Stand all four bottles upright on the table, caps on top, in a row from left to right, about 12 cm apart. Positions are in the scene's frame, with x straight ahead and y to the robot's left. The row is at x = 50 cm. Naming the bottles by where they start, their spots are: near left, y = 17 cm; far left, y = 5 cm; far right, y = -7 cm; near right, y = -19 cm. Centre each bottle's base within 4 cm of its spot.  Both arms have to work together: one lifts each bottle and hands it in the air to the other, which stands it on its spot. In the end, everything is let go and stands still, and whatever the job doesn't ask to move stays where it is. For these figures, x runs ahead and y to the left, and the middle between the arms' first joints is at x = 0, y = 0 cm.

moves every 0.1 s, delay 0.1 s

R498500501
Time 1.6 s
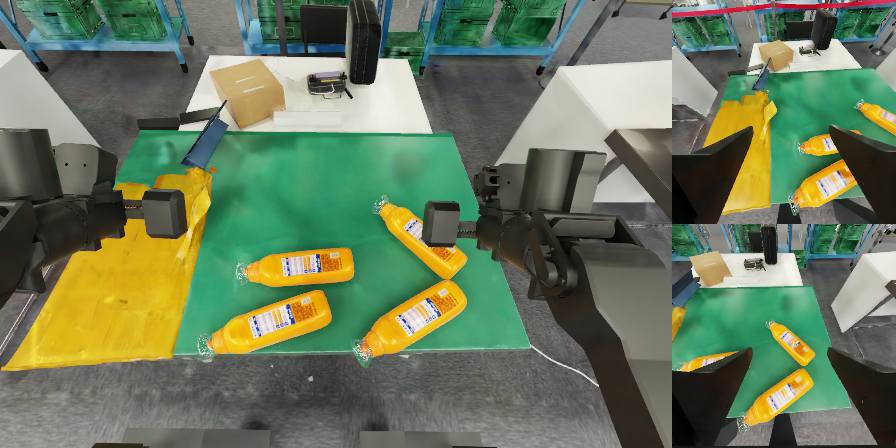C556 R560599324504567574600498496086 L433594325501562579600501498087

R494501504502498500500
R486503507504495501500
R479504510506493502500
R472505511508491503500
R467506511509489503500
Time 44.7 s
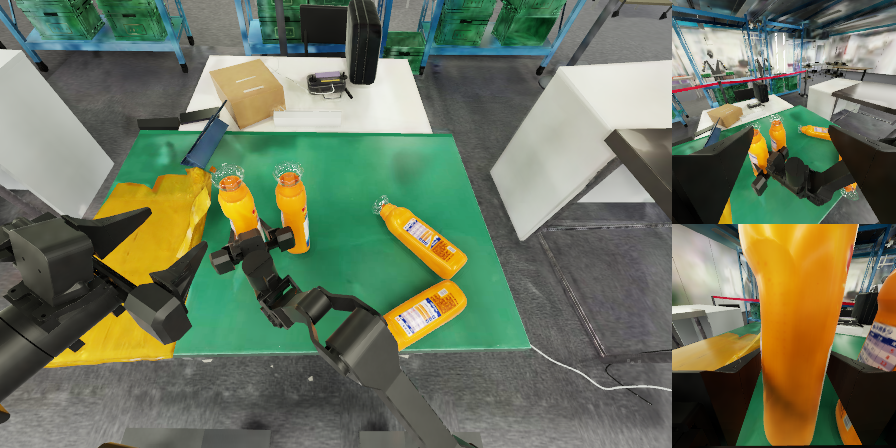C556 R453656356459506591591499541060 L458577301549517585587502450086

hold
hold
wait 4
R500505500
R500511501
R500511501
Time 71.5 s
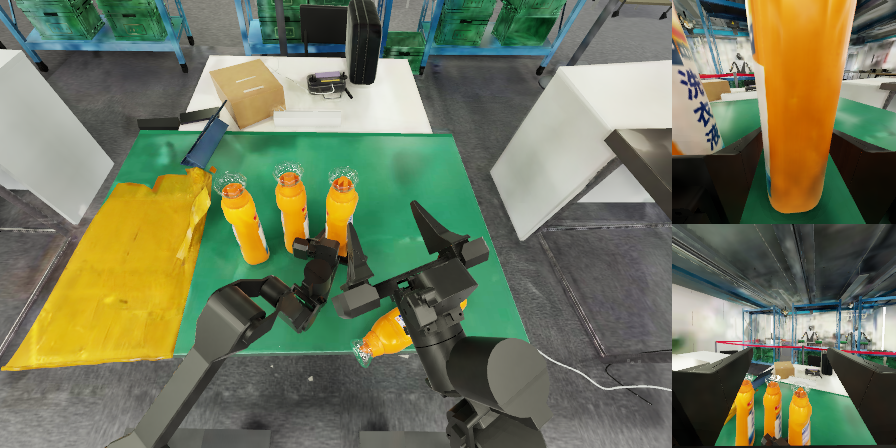C556 R519576307462469587592499539085 L509670362527505596596500473060

L500504500500500500527
L500501500500500500527
L500501500500500500525
L499502499
hold
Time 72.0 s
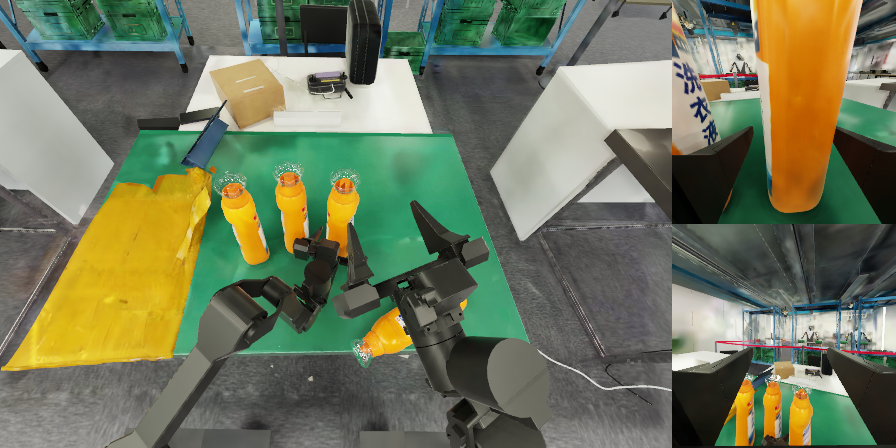C556 R519576307462469587592499539085 L510671362527505596596500473087

hold
L500502500
L499500494499501500500
L497498488
L496499485499501500500
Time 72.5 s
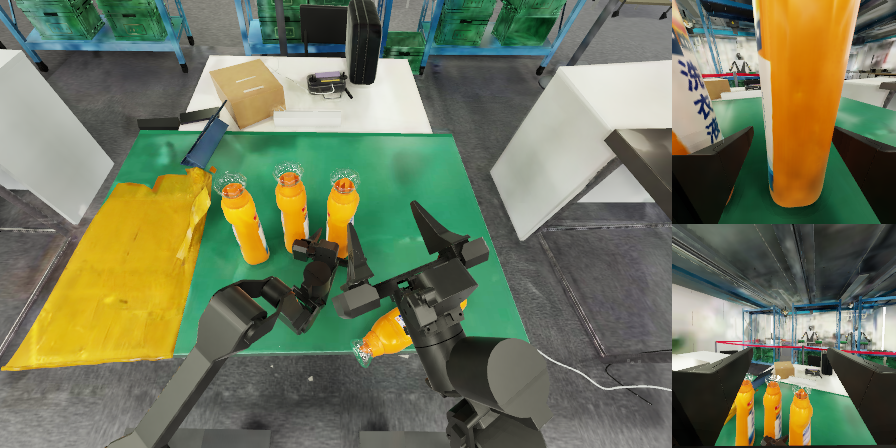C556 R519576307462469587592499539085 L509671360528506596596500472086

L497498486499502501500
L497498487
L497499489
L497495490
L497491490499501500500
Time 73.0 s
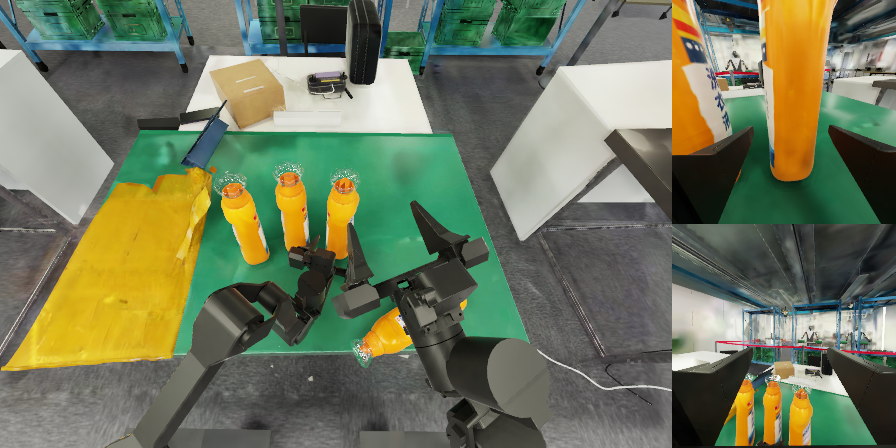C556 R519576307462469587592499539085 L508670354530507595595500470086

L497490489
L498490488
L498490488499501500500
L497490489
L497490490499502500500
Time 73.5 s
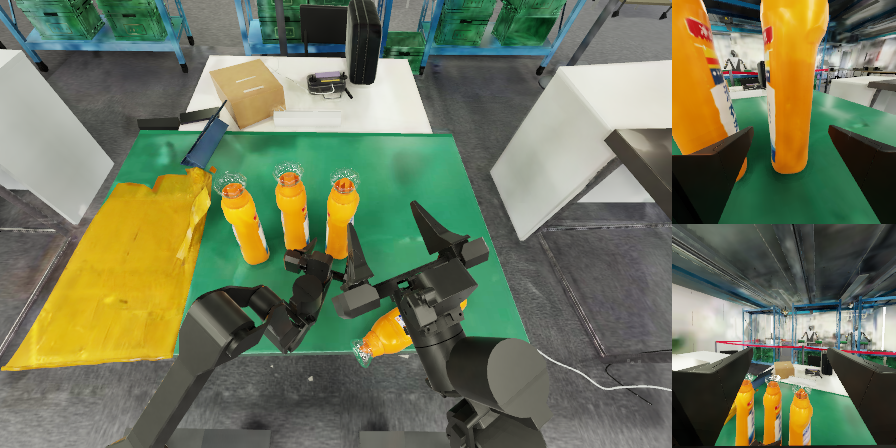C556 R519576307462469587592499539085 L506665349531508595595500469086

L499493492
L499497496
L500498499
hold
hold
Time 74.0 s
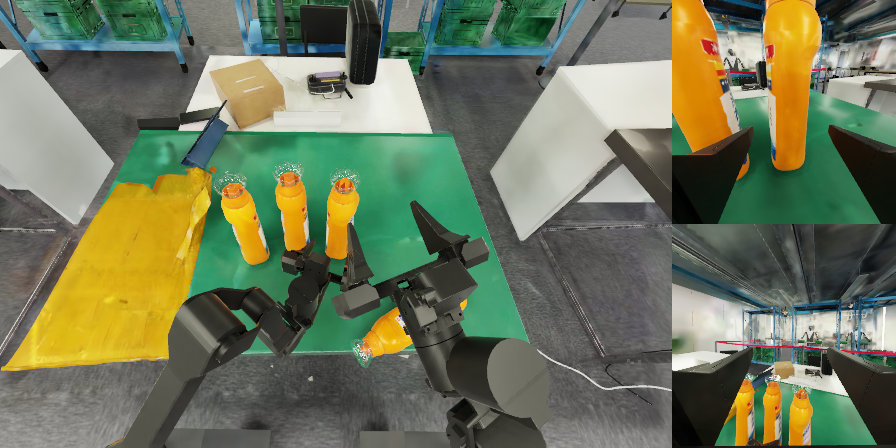C556 R519576307462469587592499539085 L506663346533509594594500467086

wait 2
L500498500
L500493499
L500487499500502500500
L501480498500503500500
L501474496500504500500
L500469493501505500500
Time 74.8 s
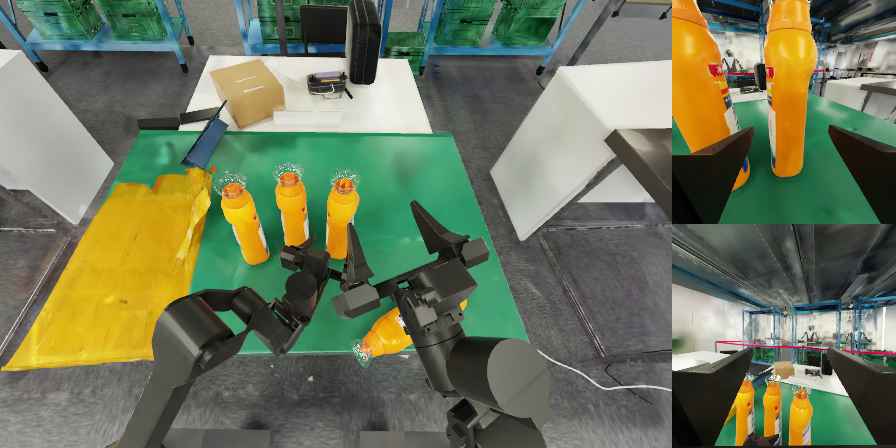C556 R519576307462469587592499539085 L506656346535509593594499465086

L499465491501506500500
L497462488500506500500
L495459485500507500500
L493459481500508500500
L491461477500508500500
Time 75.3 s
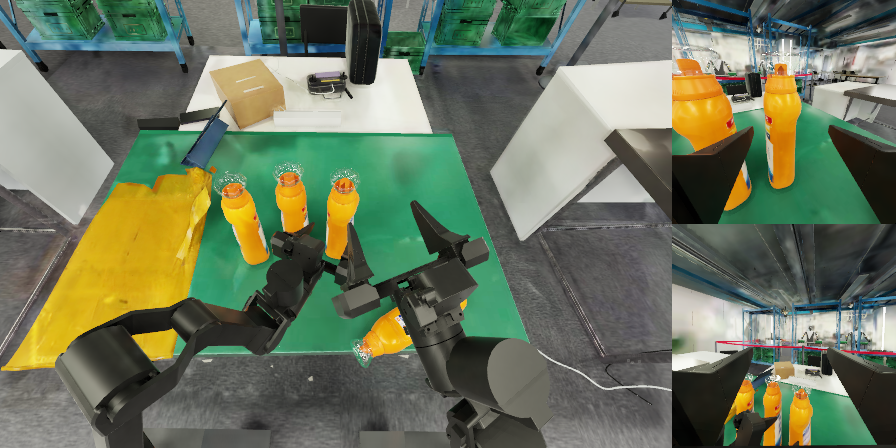C556 R519576307462469587592499539085 L505637340545508589589498455086

L489462473501508500500
L487464470501508500500
L486468467501509500500
L486471464501509500500
L485477462501509500500
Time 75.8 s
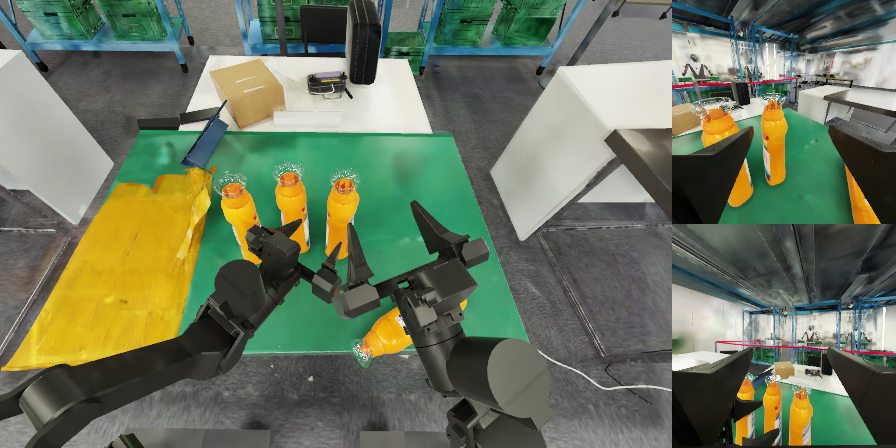C556 R519576307462469587592499539085 L499618326558506581582498442086

L485481462501509500500
L485486462501508500500
L485491463501508500500
L486495464500508500500
L488498466501507500500
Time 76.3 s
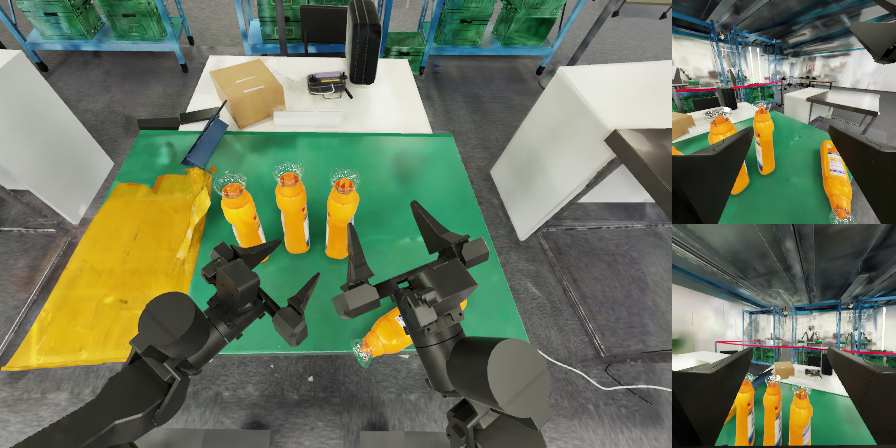C556 R519576307462469587592499539085 L491609307569504572573498431086

L491501469501507500500
L491503473500506500500
L492503476500505500500
L494505480500505500500
L495505485501504500500
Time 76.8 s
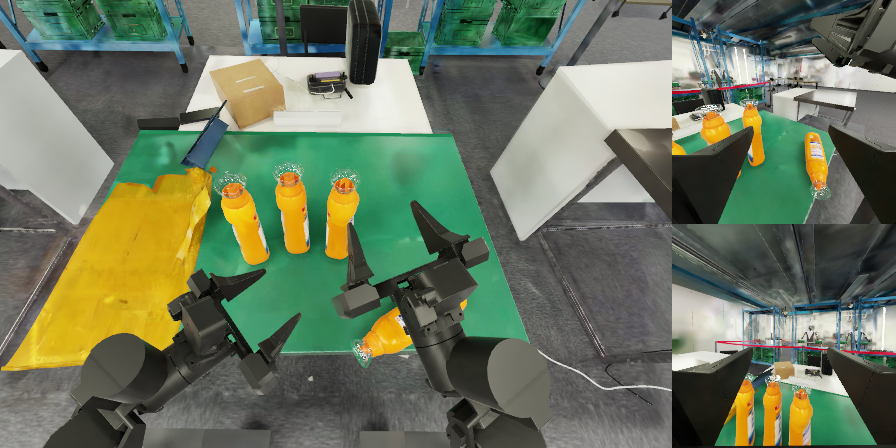C556 R519576307462469587592499539085 L486610293576503565565498424086

L497503489501503500500
L498502493
L499502498
hold
hold
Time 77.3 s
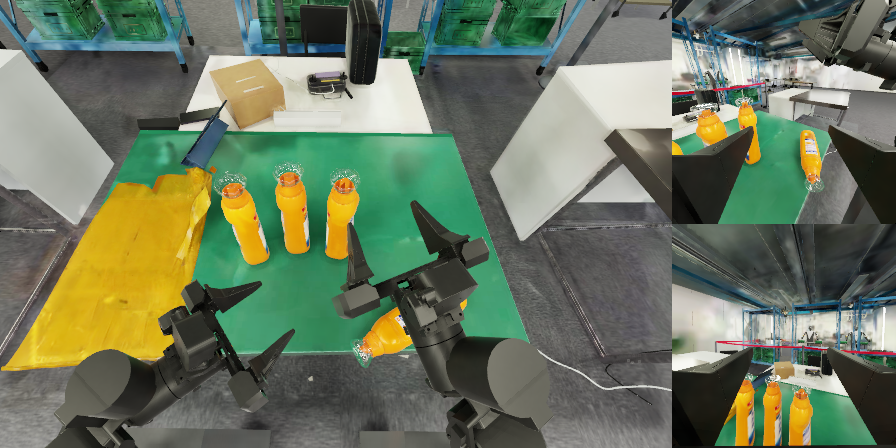C556 R519576307462469587592499539085 L485611289579503562562498421086

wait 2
R499502502499501499500
R496510506497501494500
R493519512495503488500
R490532517492504481500
R487542520489503475500
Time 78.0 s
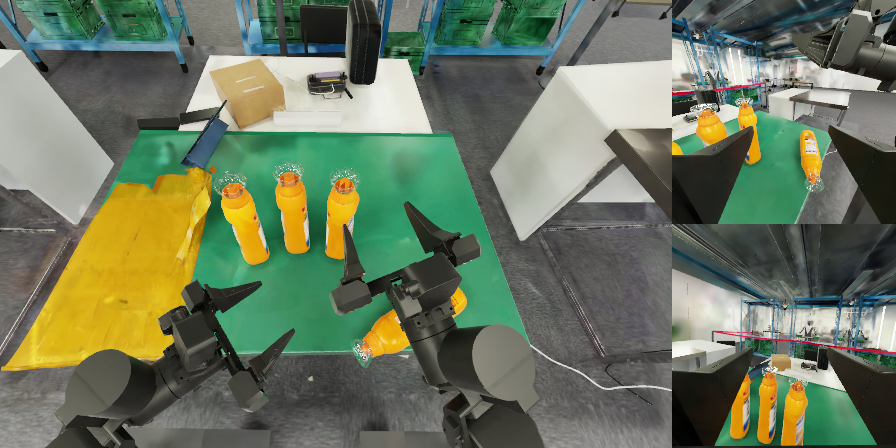C556 R517582311461479590592491537085 L485611289579503562562499421086

R488551521487502469500
R489559519486501465500
R490567515485498461500
R494573510483495458500
R498575503482492457500
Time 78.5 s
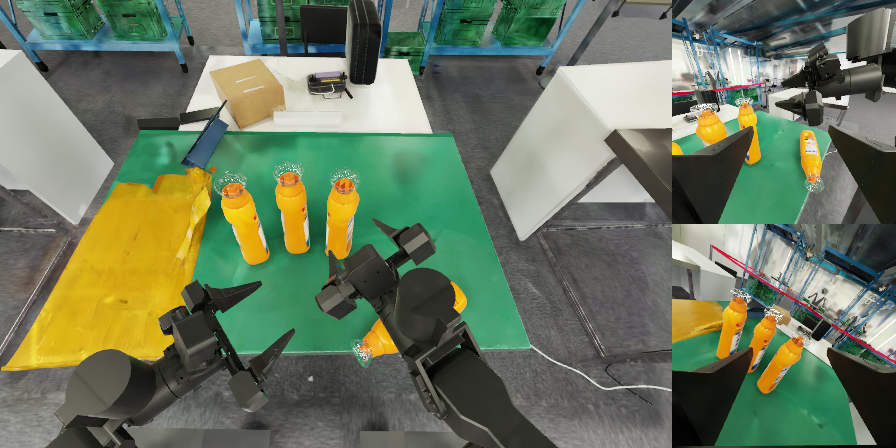C556 R512611319462525589574451545085 L485611289579503562562499421086

R503576496480489457500
R508573489479486457500
R512568483478482459500
R517562477478480462500
R519555473477478465500
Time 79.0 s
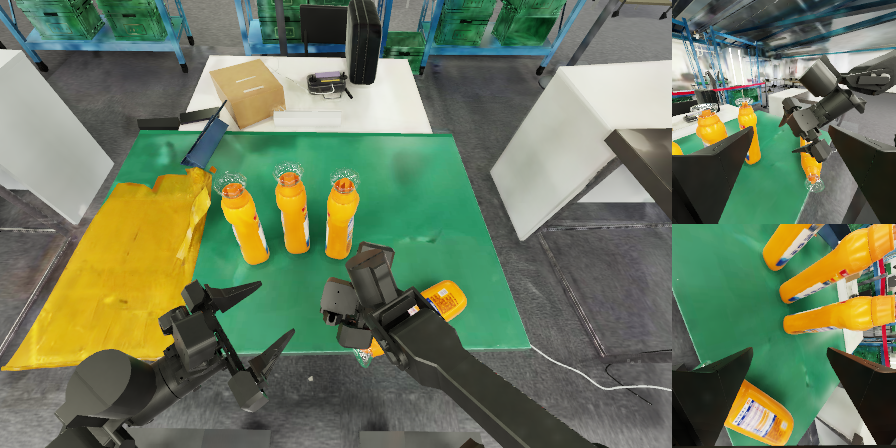C556 R516647313481577561515441579085 L485611289579503562562499421086

R520547470477478469500
R520537471478479474500
R519529472479480478500
R517521475481482482500
R514515479484486486500
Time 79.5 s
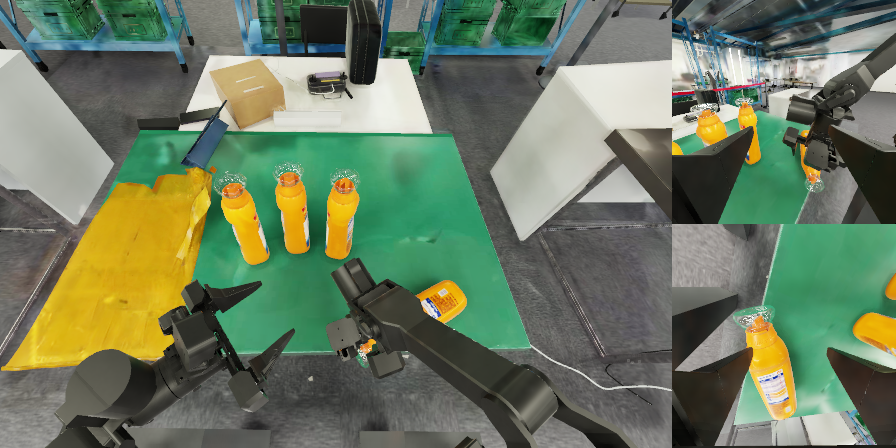C556 R526666298506597522462482591085 L485611289579503562562499421086

R510510484488490490500
R506505491493494495500
R503502496497497498500
hold
hold
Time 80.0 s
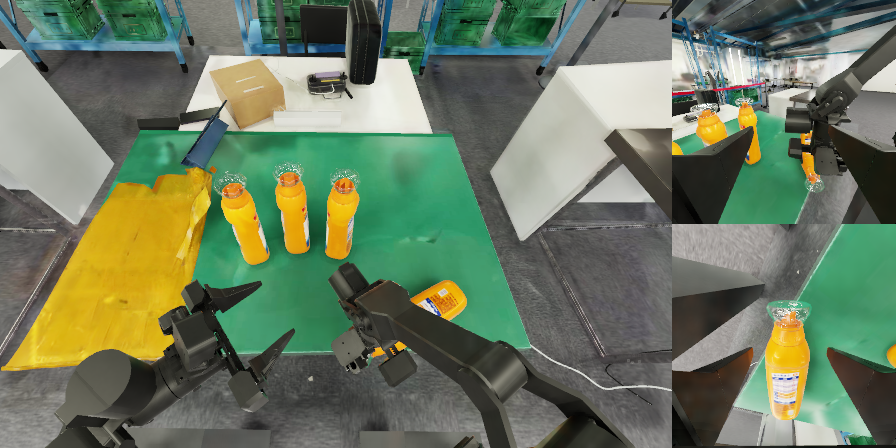C556 R530670292515598508450501586085 L485611289579503562562499421086

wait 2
R500506501
R501512501
R501516500500501500500
R501515501
R501510500
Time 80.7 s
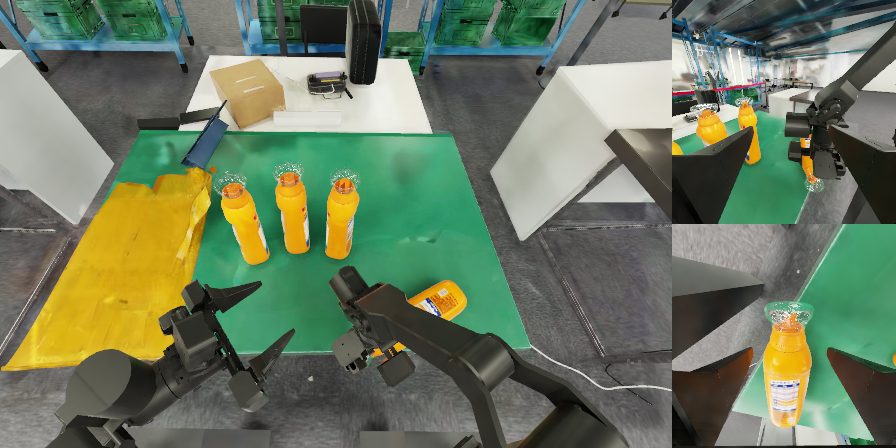C556 R530674293515598509450500587085 L485611289579503562562499421086

R501510500
R501513500
R502515501
R502515501
R502514500
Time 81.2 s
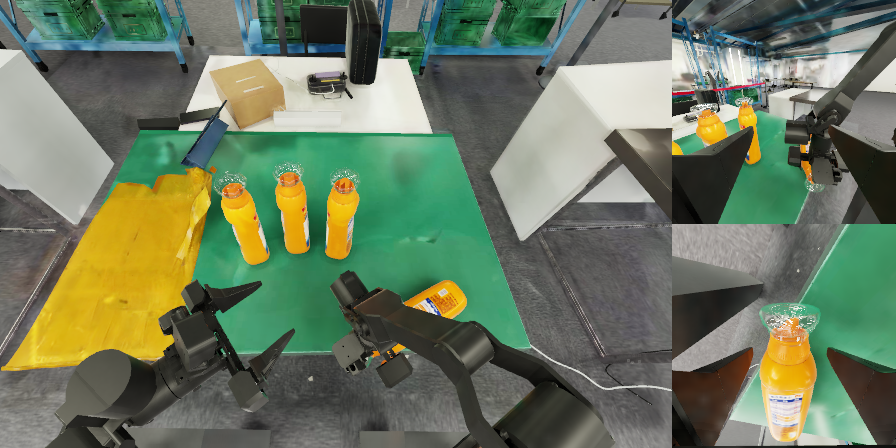C556 R531680293515598509451500587085 L485611289579503562562499421086

R501513501
R501512500
R501511500
R501510500
R501506500
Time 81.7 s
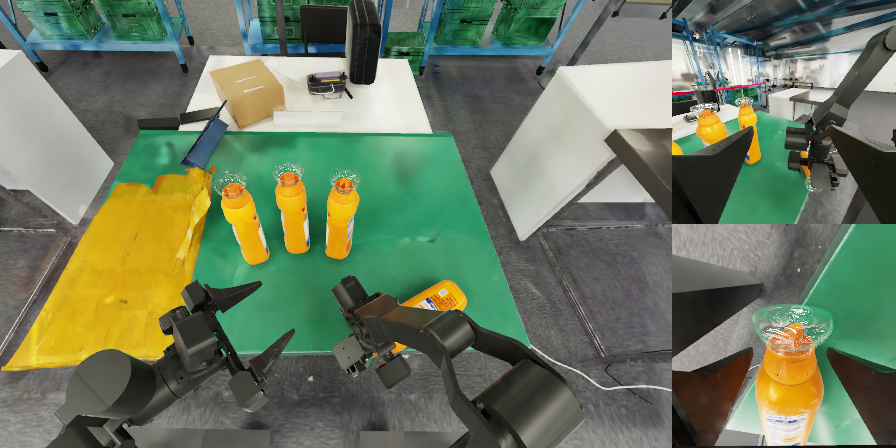C556 R531686293515598509451500587085 L485611289579503562562499421086

R501502500500500500460
R501501499499500500460
R500500499500500500460
R500500499500500500460
R500500500500500500460
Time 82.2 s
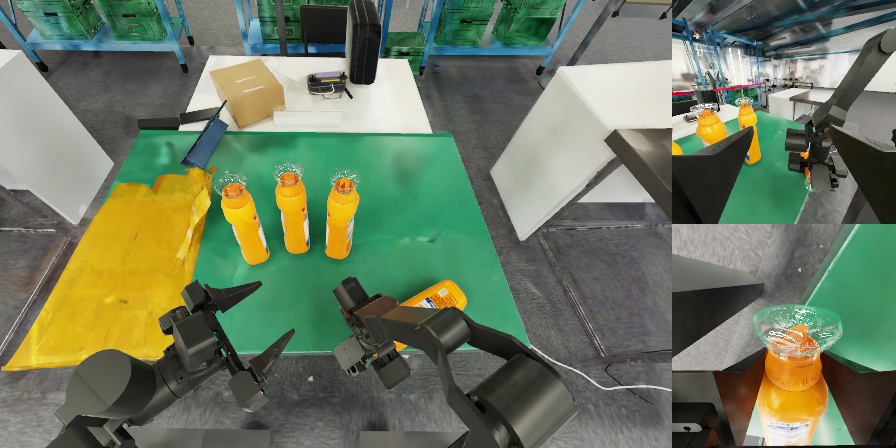C556 R532687293516598508451501587051 L485611289579503562562499421086

R500500500500500500460
R499500501500500500460
R500494500
R500488500
R499484501
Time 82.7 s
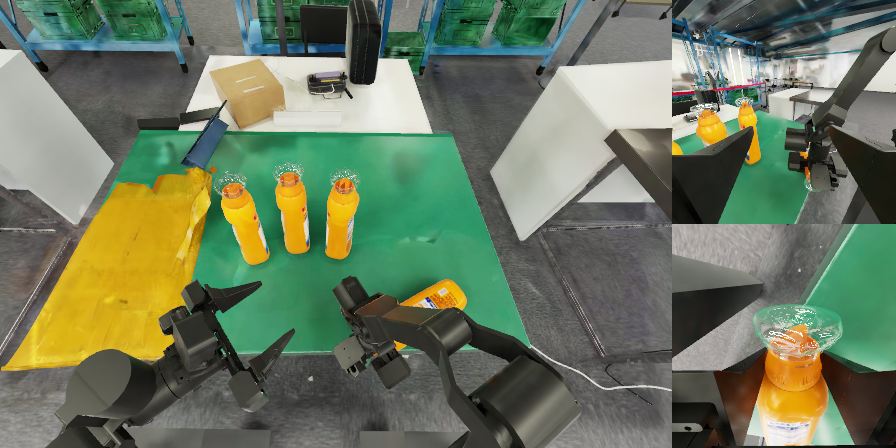C556 R531686293515599508451500587050 L485611289579503562562499421086

R500485500
R500485500
R501491500
R501496500
hold
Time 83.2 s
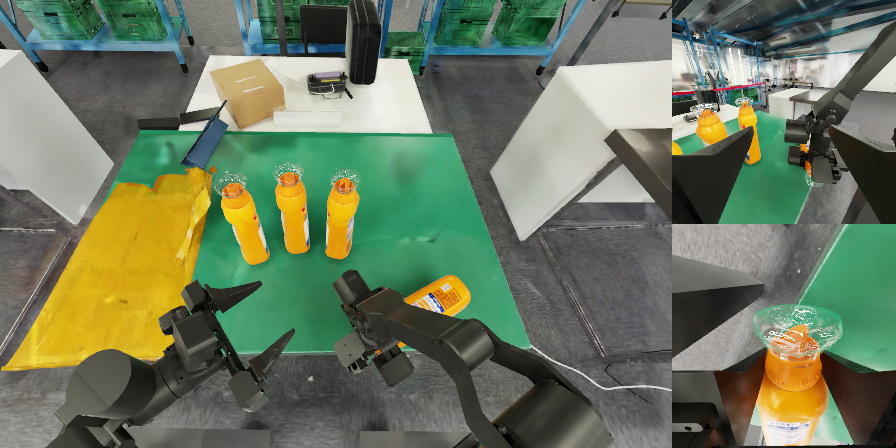C556 R531680293515599508451501587050 L485611289579503562562499421086

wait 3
R499499502501501501490
R496495506503505503490
R492489512506510507490
R488481519509514511490
R486475524511518515490
R485468529513522519490
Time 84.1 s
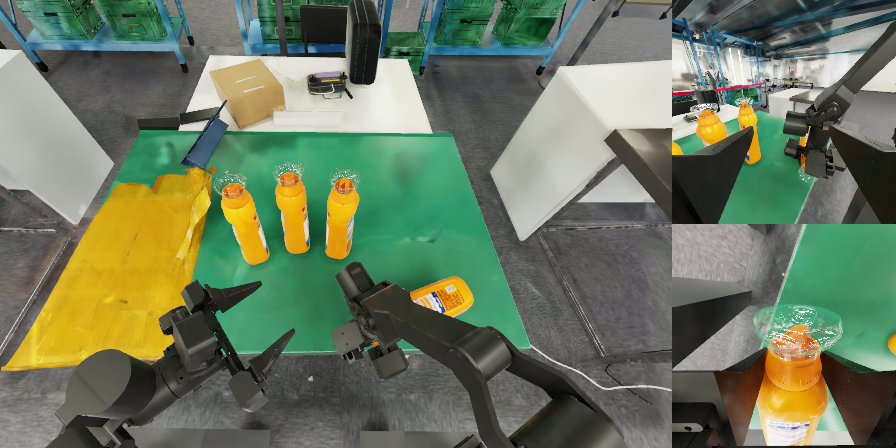C556 R528675299507599516464487593050 L485611289579503562562499421086

R484460532514524522490
R485452533515525525490
R486445532515525528490
R489437531515525530490
R492431528514524532490
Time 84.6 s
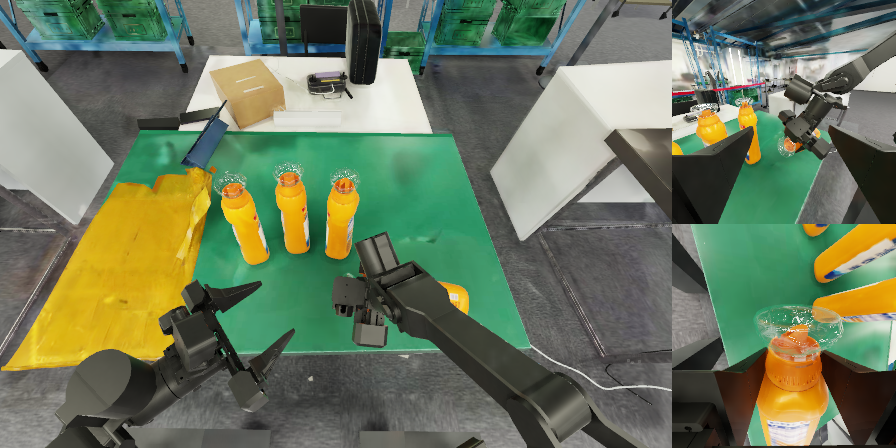C556 R521653315482588544517459589050 L485611289579503562562499421086

R494426523513522533490
R498425517512519534490
R501423511512516534490
R503425505511513533490
R505427499510510530490
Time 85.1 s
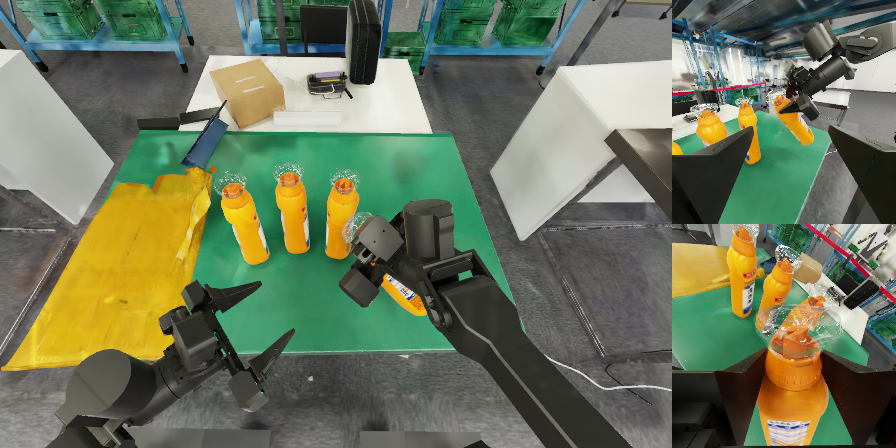C556 R520617325462557572569466564050 L485611289579503562562499421086

R506432494509508528490
R506440490508505525490
R506449489507503521490
R505458489506502517490
R503469491505501512490
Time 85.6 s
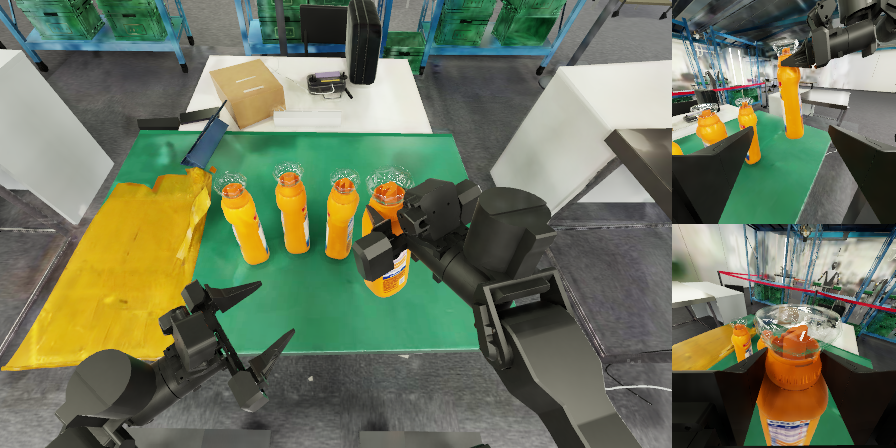C556 R523587323453526584586491550050 L485611289579503562562499421086

R502481494503500507490
R501492497501500503490
R500497499
hold
hold
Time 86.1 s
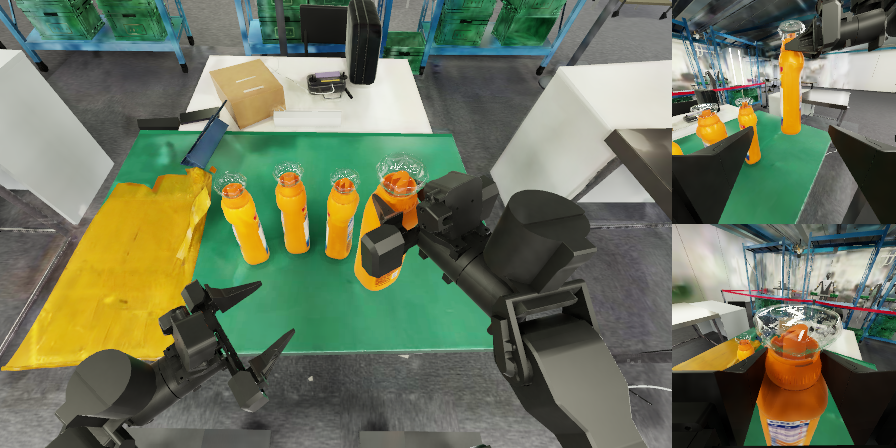C556 R523580321452519586587497549050 L485611289579503562562499421086

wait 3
L501499501
L505494504
L511490508500502500500
L517486513500503500500
L522484518500503500500
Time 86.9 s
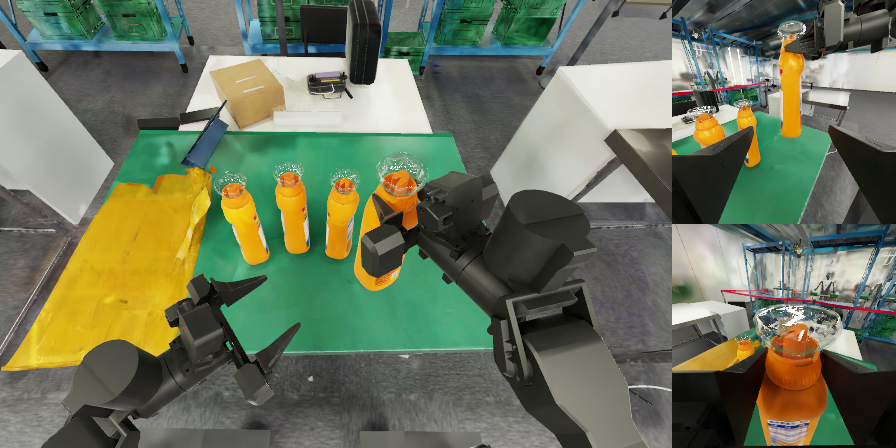C556 R523580321452519586587497549050 L488608292579503561561499421086

L527485522501504500500
L532488525501504499500
L536492528500504499500
L540496529500504500500
L541502529500504500500
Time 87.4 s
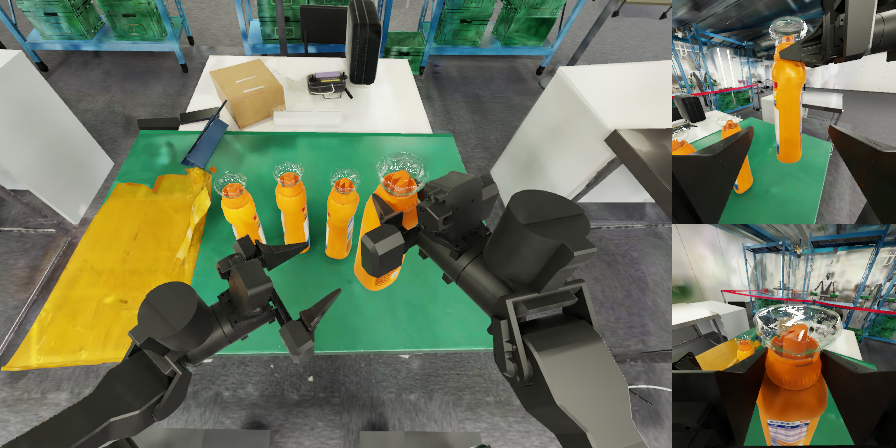C556 R523580321452519586587497549050 L503603303583502555555499417086

L541507528500504500500
L539511524500504500500
L535514521500504500500
L529514517500503500500
L521512513
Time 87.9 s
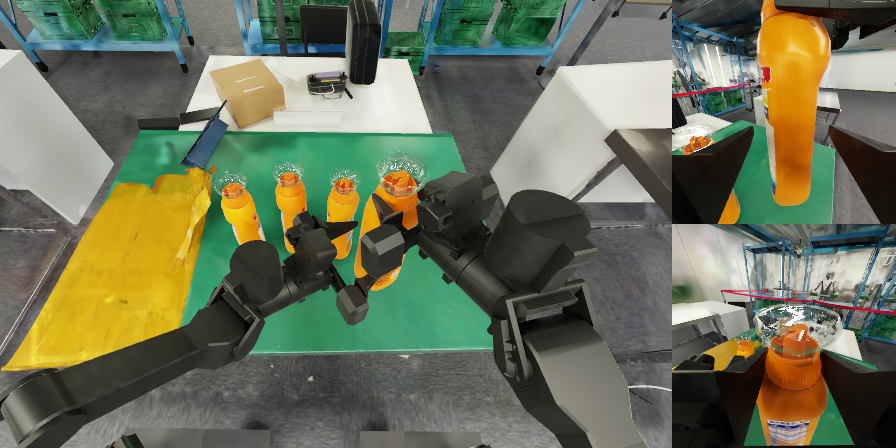C556 R523580321452519586587497549050 L522608315587503550550499413086

L513508507500501500500
L506504503
hold
hold
hold
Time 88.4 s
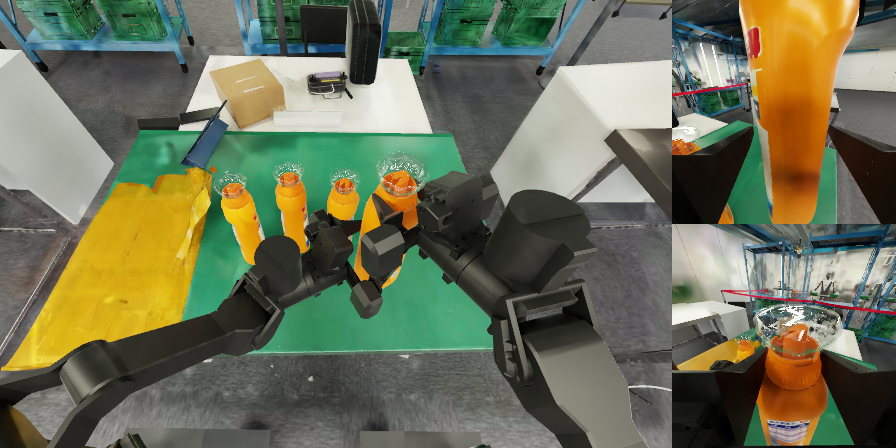C556 R523580321452519586587497549050 L527611318588503548548499412086

hold
L500499500501500499460
L500500499500500500460
L500500500500500500460
L500501500500500500460
L500500500500500500460
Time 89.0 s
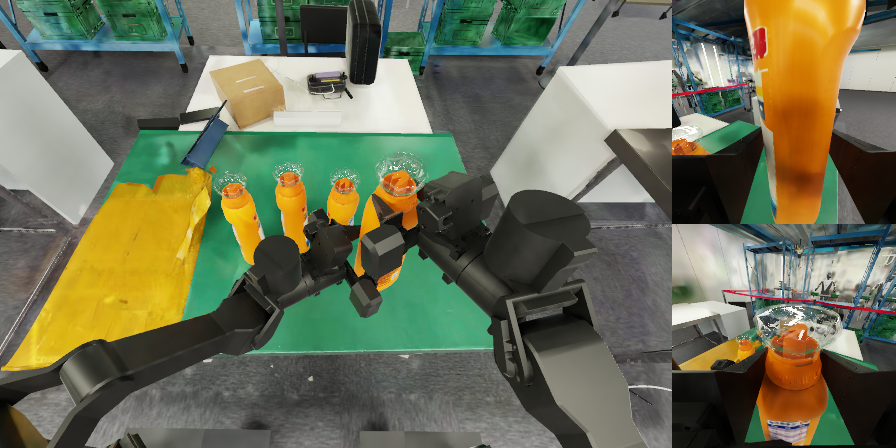C556 R523580321452519586587497550050 L527611318587503549549499413059

L500501499500501500460
R500500500500500500537
R500500500500500500537
R500500500500500500534
R500501500500500500514
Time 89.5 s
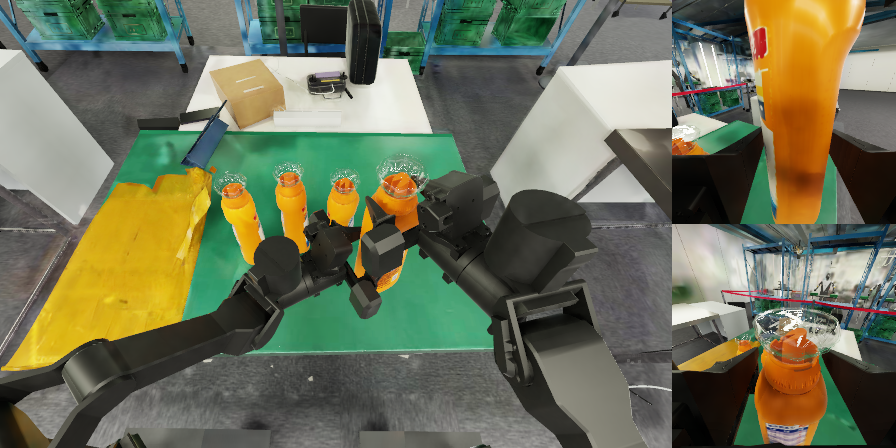C556 R524580321452518586587497549081 L527611318588503548548498412059

hold
hold
hold
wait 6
R506498491500501500500
R520494469499504500500
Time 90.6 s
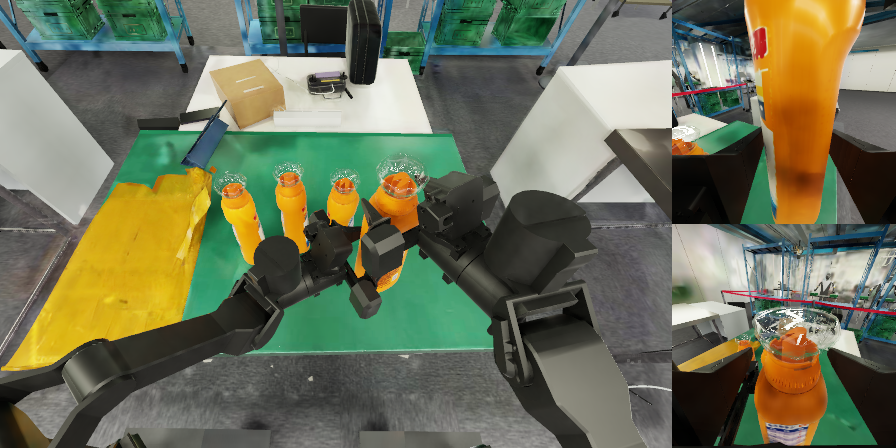C556 R524580320452518586587497549086 L527611318588503548548498412059

R530494451499506500500
R524497456500505500500
R510500479
R502500495
hold
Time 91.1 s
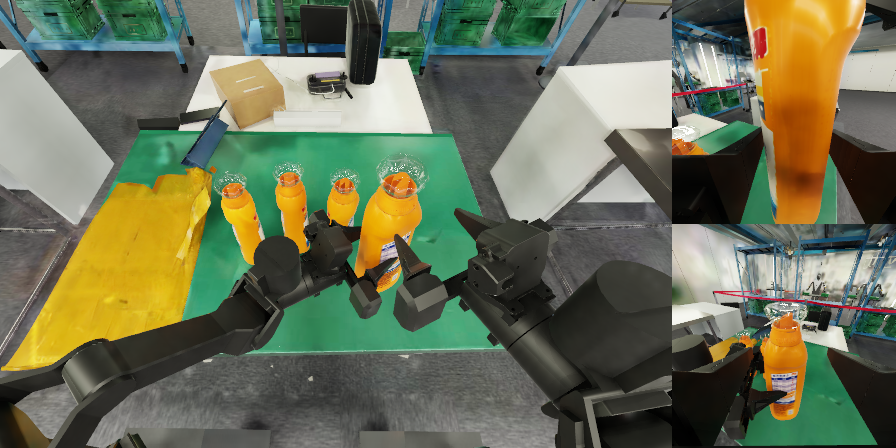C556 R533578305458518589590497543086 L527611318588503548548498412059

hold
hold
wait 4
L503501503500498500490
L508505513500495500490
L516513523499491500490
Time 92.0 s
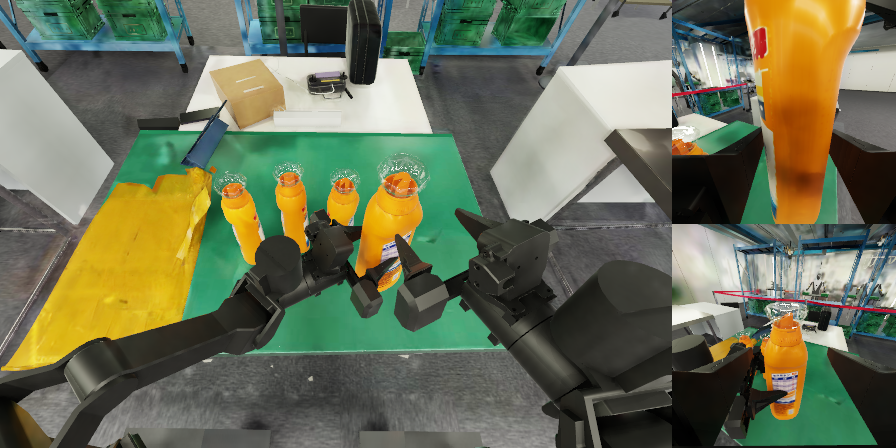C556 R533578305458518589590497543086 L528612319587503549549499413059

L521520532499487500490
L526528536498484500490
L527535537499482500490
L526542534499481500490
L524546528499482500490
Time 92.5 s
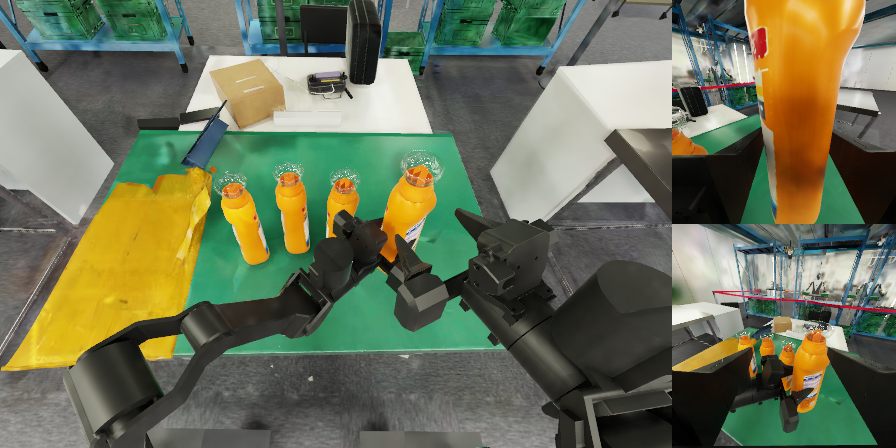C556 R533578305458518589590497543086 L540625335572504569569499428059

L519545522499483500490
L514541515499485500490
L510533510499488500490
L506520505500493500490
L501509502
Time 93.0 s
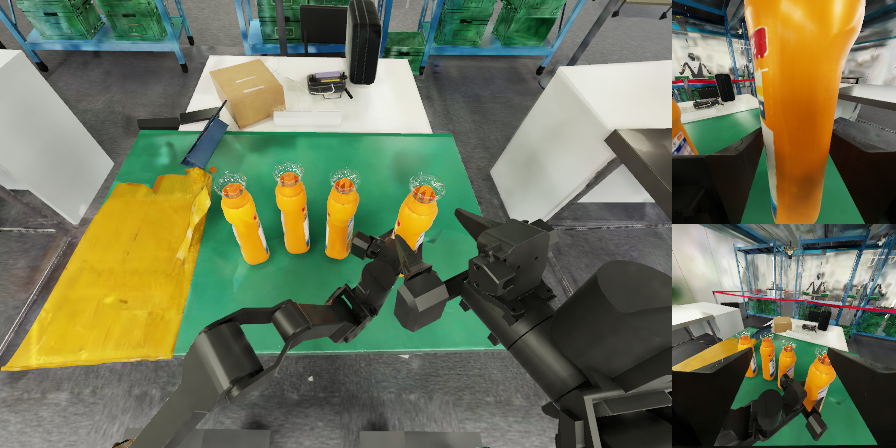C556 R533578305458518589590497543086 L548646343552506585585499448059

hold
hold
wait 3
L499504503
L498510508500499500490
L498512510500498501490
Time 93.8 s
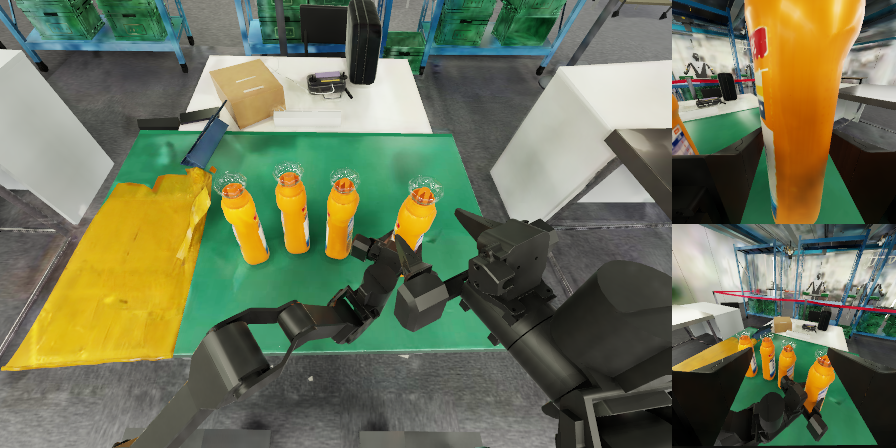C556 R533578305458518589590497543086 L548648344551505586586499449059

L498511510
L497511510500498501490
L498508508
L498509508
L498511509500498500490
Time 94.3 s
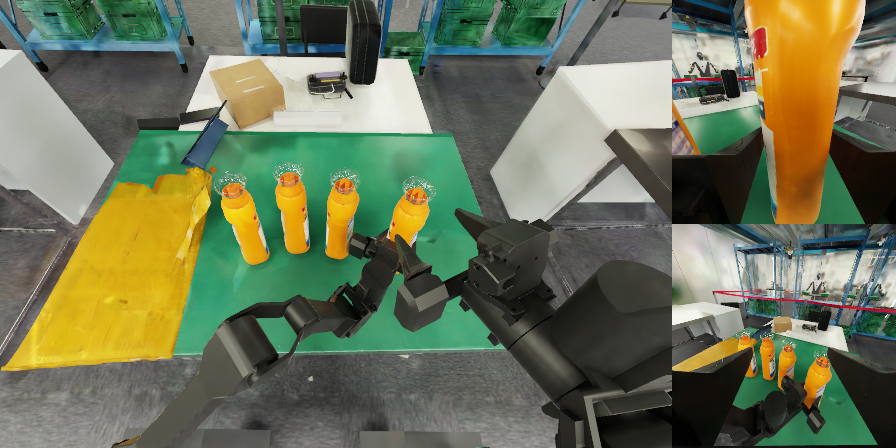C556 R533578305458518589590497543086 L546653349549506587587500451059

L497511510
L497512509501498500490
L498510510
L499509508500499501490
L499507505
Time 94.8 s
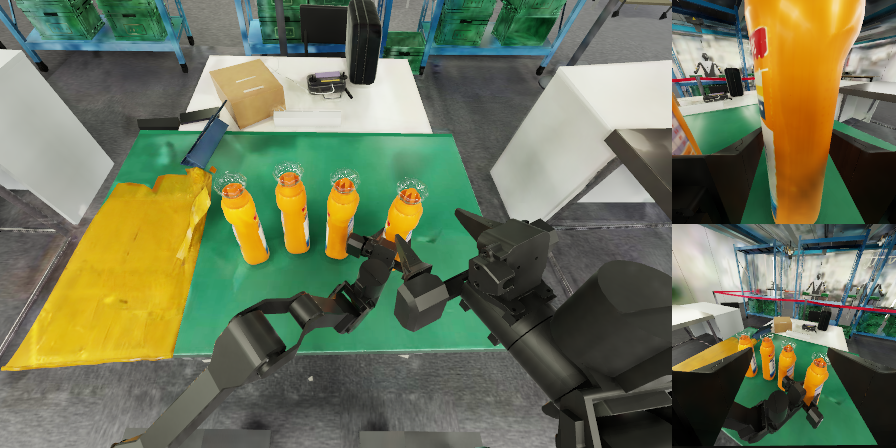C556 R533578305458518589590497543086 L545658353546505588589500454059

L499507502
L501507500
L501506500
L500504500500500500528
L499503500500500500528
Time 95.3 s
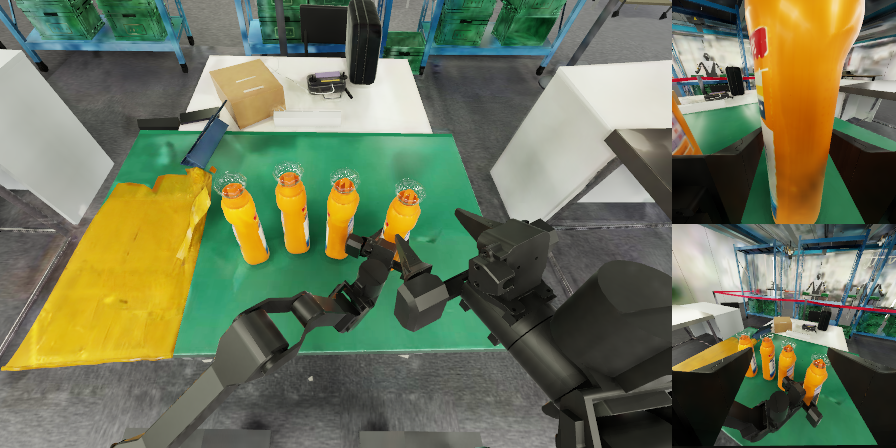C556 R533578305458518589590497543086 L545661354546505589589500454060

L500503499500500500525
L500503499
L500502500
hold
hold
